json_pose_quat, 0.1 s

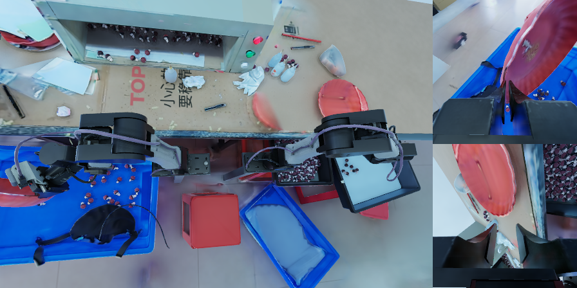R 106 -455 112, 61 -30 -73, -66 32 -68, 37. L -90 596 60, -58 79 -22, 82 55 -16, 5. Camera -116 205 827, 23 -20 -95, -6 -98 19
{"right": {"position": [0.106, -0.455, 0.112], "rotation": [0.192, -0.493, 0.789, -0.312], "gripper": 0.037}, "left": {"position": [-0.090, 0.596, 0.060], "rotation": [0.578, -0.411, -0.665, -0.234], "gripper": 0.005}}

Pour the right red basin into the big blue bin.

{"left": {"position": [-0.072, 0.584, 0.080], "rotation": [0.433, -0.392, -0.739, -0.336], "gripper": 0.000}}
